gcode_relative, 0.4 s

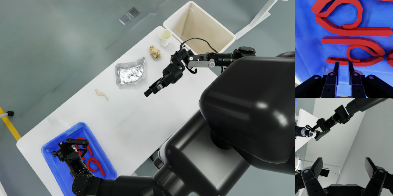R 261 25 424, -2 99 16, -33 -16 93, 86. L 389 516 62, 22 32 -92, -97 18 -16, 19. Camera 112 169 1121, 19 -18 -96, -67 -74 0

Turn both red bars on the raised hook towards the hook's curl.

T1 G91 G1 X0.0 Y0.0 Z0.0 A0.0 B0.0 C0.0 S87.3
T2 G91 G1 X-0.8 Y31.7 Z41.8 A1.1 B-5.0 C-12.3 S30.4
